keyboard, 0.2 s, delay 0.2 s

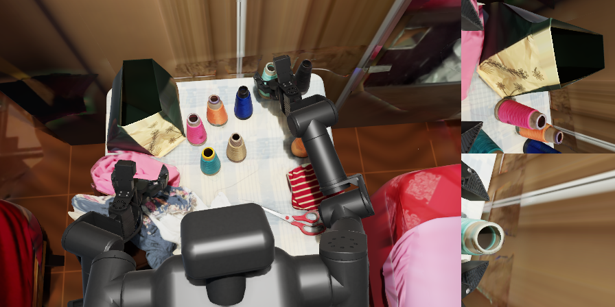R 120 1183 669, -24 59 77, 96 0 29, 79. L -266 1100 318, 7 62 78, 100 0 -9, 108. Camera 1331, -1 95 30, 100 1 0

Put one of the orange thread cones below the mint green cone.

R> d20 r15 s45 e2
